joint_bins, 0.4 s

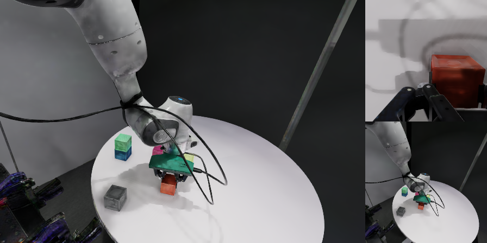R joints -19 42 0 -116 -1 158 -46, 551 -192 29, -1 -1 -100, -46 89 -1, 49. Camera 120 -480 573, 75 47 -46, 59 -80 13

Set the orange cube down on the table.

126 128 130 129 128 126 127 255
